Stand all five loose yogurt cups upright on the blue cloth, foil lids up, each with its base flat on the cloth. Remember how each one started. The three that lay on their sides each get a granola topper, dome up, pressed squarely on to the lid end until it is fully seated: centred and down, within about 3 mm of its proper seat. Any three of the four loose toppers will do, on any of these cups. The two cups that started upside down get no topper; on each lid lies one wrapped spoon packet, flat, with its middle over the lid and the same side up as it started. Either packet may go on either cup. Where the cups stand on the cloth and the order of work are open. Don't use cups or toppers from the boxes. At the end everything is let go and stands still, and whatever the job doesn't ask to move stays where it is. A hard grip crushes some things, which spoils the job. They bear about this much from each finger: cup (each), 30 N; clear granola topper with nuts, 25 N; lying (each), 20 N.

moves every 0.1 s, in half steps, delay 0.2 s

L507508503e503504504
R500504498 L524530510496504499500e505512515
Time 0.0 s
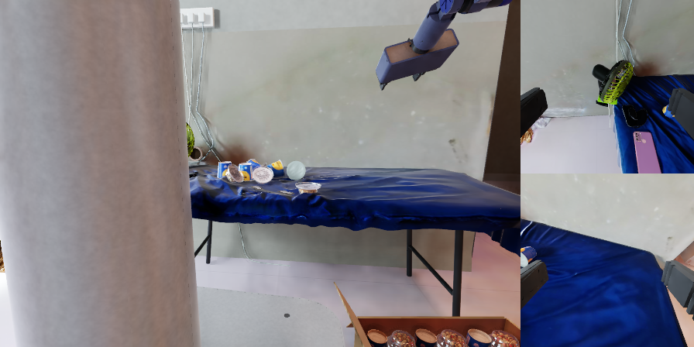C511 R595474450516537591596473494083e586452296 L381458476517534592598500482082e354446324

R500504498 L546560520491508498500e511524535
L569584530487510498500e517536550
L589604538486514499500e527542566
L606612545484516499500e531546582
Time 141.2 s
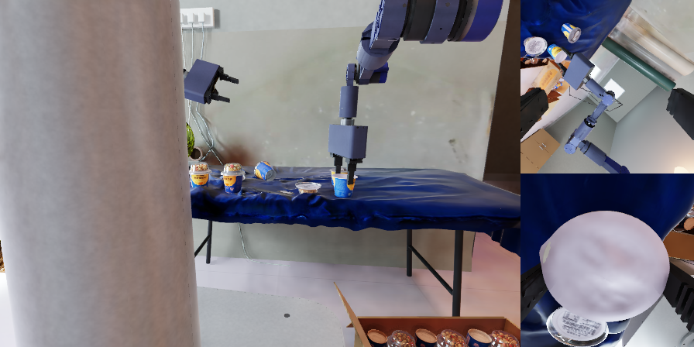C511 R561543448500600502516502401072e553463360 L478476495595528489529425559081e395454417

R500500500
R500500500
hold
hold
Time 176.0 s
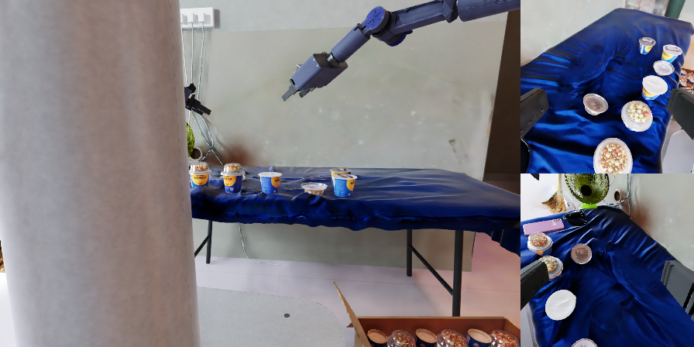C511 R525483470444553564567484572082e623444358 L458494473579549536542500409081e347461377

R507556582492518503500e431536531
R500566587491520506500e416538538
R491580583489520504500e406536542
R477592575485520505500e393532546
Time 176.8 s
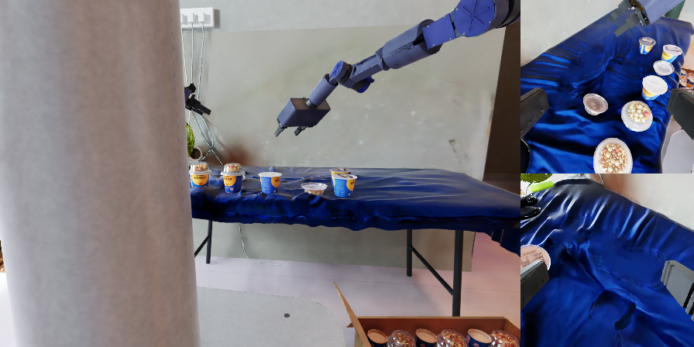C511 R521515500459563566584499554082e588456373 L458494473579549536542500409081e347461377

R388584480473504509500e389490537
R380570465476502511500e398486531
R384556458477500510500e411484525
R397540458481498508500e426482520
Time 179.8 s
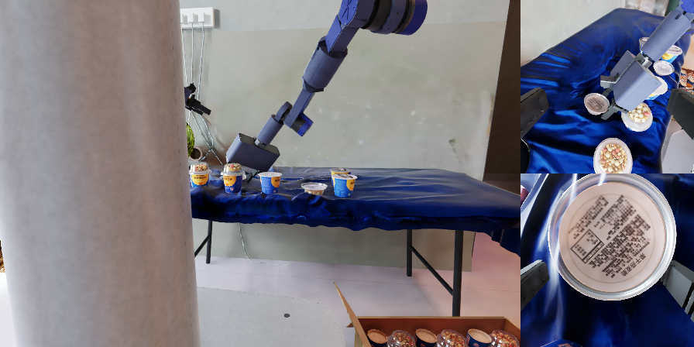C511 R480549487449576539583534544081e548450388 L458494473579549536542500409081e347461377

R505476507
R511454516498500498500
R510472510
R503494504
hold
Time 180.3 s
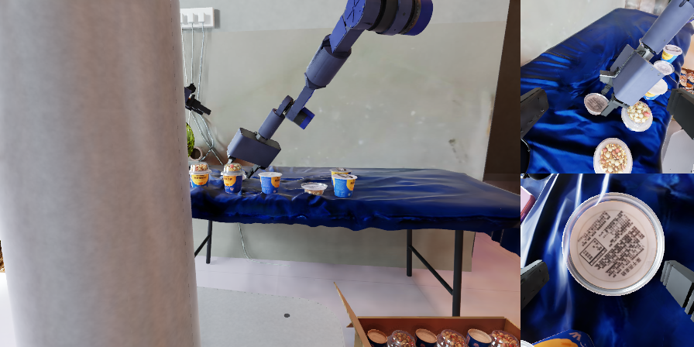C511 R481544488449577538583534543081e550451387 L458494473579549536542500409081e347461377

hold
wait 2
R496502509502492491500
R489504518503484483500
R491498516502490489500
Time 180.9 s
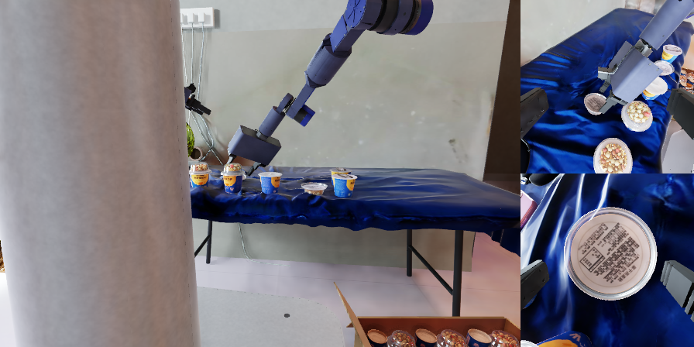C511 R481544488450578537583533544081e550450389 L458494473579549536542500409081e347461377

R491496516502490491500
R490504514504486487500
R491500516502490489500
R490500514501496496500
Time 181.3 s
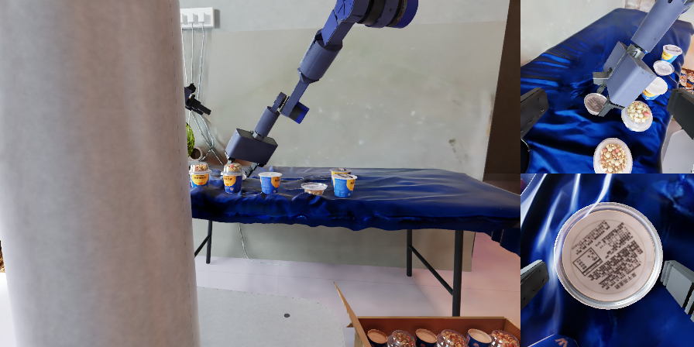C511 R480545490454582534581524553081e547445396 L458494473579549536542500409081e347461377

R490504512
R490504512
R488502512
R490502510
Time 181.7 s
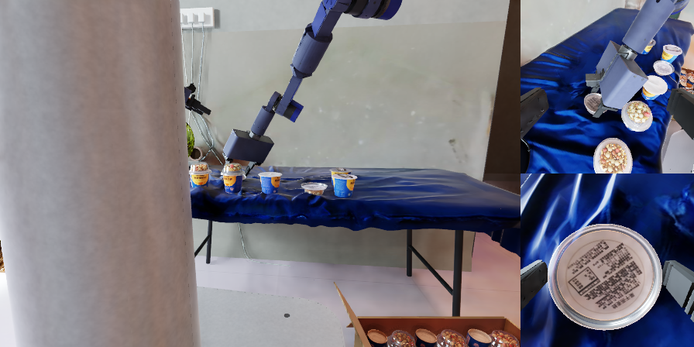C511 R478546493456583533580520556081e543438403 L458494473579549536542500409081e347461377

R496502501
R499504496
R503506495
R503506493
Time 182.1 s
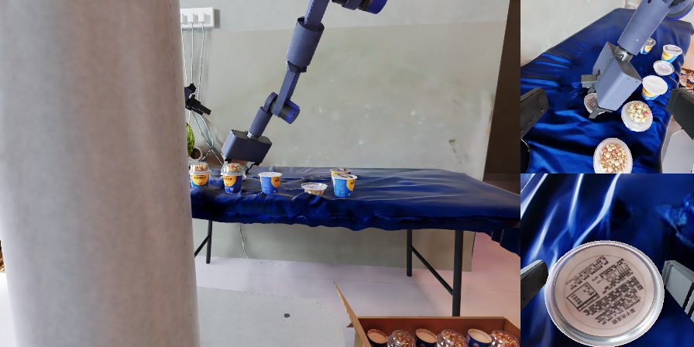C511 R477546495456583534580520556081e539431409 L458494473579549536542500409081e347461377

R503506493
R503506493
R503506493
R503504495
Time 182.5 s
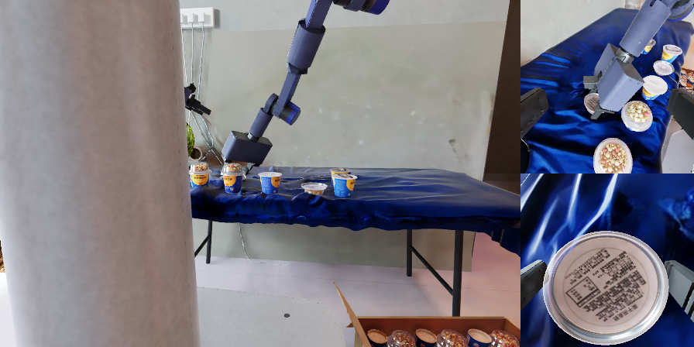C511 R477547494456583534580520556081e540433408 L458494473579549536542500409081e347461377

R503504495
R503506493
R503506493
R503506493
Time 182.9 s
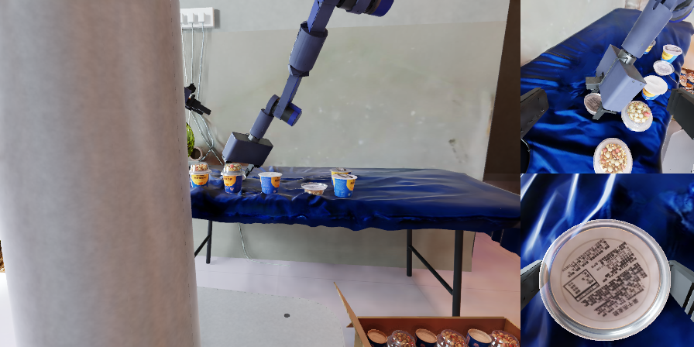C511 R477548493456583534580520556081e541435406 L458494473579549536542500409081e347461377

R503504495
R502502498
hold
hold
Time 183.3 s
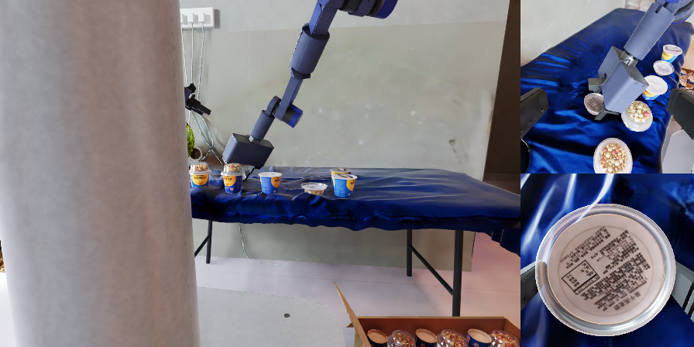C511 R478549492456583534580520556081e542437404 L458494473579549536542500409081e347461377

hold
R500500500500500500495 L500500500489498496495
R500500500500500500495 L500498500476496490495
R500500500500500500493 L502498500471494487493
R500500500500500500493 L500498502473494487494
R500500500500500500495 L500500500473496487500
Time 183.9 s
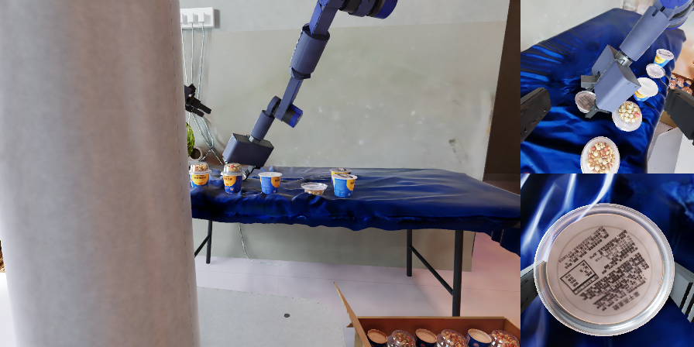C511 R478549492456583534580520556078e542437404 L458495472581550532543487411076e348461378

R500500500500500500495 L500498500473496487500
R500500500500500500506 L500498502473494487500
L500498502473494487500
R500488500 L500498500475496488500
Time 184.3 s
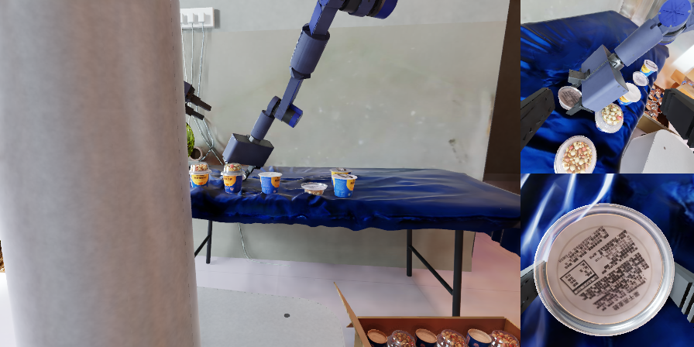C511 R478549492456583534580520556078e542437404 L459495472585547525544465417072e348462381

R500476500 L500498500482498491500
R502476498 L500500502484498493500
R502484498 L500500502489498494500
R502482498 L502498500489498496500
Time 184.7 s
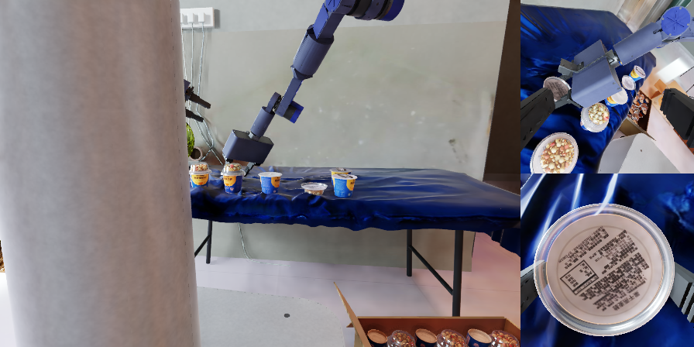C511 R478546492455583534581521555078e544440401 L458495472587544520543450425072e349462383

R502476498 L502498500487498494500
R502474500 L500500500486498492500
R502474500 L500500500486496492500
R502474500 L500498500487496494500
